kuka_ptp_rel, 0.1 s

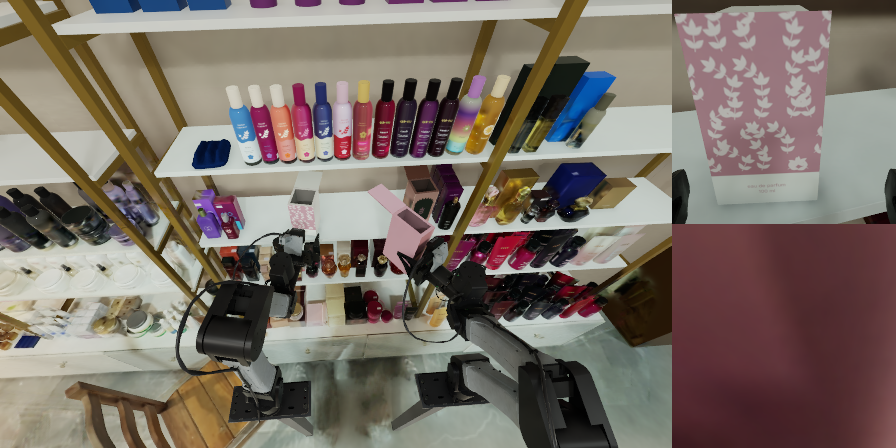R joints 1 58 14 43 -34 0, 311 -150 111, 82 57 -1, 57 -82 0, 52. L joints -11 94 26 67 3 1, 419 159 73, 97 -24 -2, -24 -97 -1, 97. Camera -124 72 735, 66 -3 -75, -6 -100 -2

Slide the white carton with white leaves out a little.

R: GRIP(38.2)
L: PTP_REL {A1 0.12, A2 1.01, A3 -0.08, A4 1.22, A5 -0.37, A6 -0.17}
L: GRIP(98.2)
